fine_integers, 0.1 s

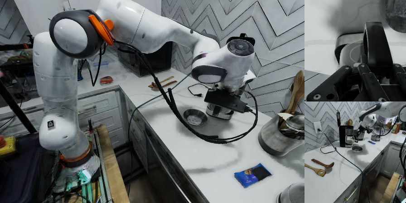R 688 -168 130, 41 24 -88, -49 87 1, 29. Camera 152 -484 515, 36 73 -57, 89 -45 -2
68757,-16833,13028,-6672,25719,1892,2873

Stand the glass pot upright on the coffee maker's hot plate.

70331,-16567,12275,-6277,25916,1591,44
